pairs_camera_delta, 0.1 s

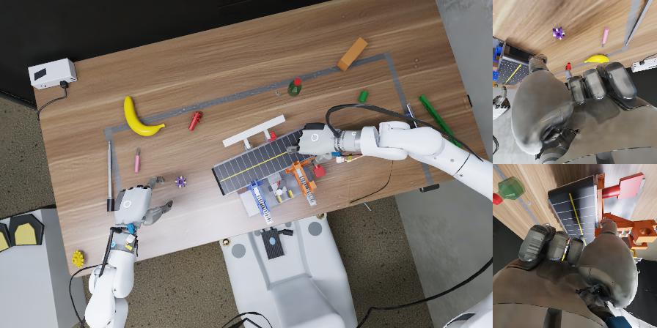R 173 -25 1015, -1 12 99, 87 50 -5, 53, tips -68 -134 231, -66 -198 231, -28 -145 132, -7 -147 129, 13 -153 122. L -240 88 980, 23 -7 97, -37 -93 2, 51, tips -72 138 219, -74 202 221, -33 152 123, -12 154 120, 8 159 113. Camera 1133, 0 -11 -99

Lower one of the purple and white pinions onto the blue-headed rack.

R: position x=+0 y=+0 z=+0 rotation rx=+0.1 ry=-0.1 rz=-0.1 grip=+3 thumb thumb_x=+0 thumb_y=+0 thumb_z=+0 index index_x=+0 index_y=+0 index_z=+0 | L: position x=+5 y=-15 z=+28 rotation rx=-3.1 ry=-4.8 rz=+2.6 grip=-1 thumb thumb_x=-1 thumb_y=-1 thumb_z=+0 index index_x=+0 index_y=+0 index_z=+0 middle middle_x=+0 middle_y=+0 middle_z=+0
